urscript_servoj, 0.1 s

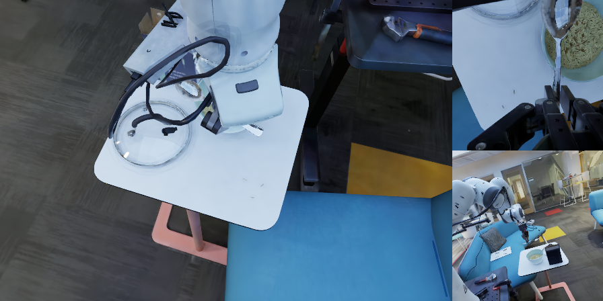R joints 15 55 41 -94 -46 121 -78, 434 458 164, -1 -19 -98, -48 -86 17, 10. Camera 429 732 573, 3 -45 -89, -100 -7 1
servoj([0.2562, 0.9542, 0.7075, -1.6401, -0.8053, 2.1099, -1.3569])
rq_move(225)

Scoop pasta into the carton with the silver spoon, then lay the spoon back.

servoj([0.3679, 1.0588, 0.6997, -1.4909, -0.8410, 2.0034, -1.5694])
rq_move(254)
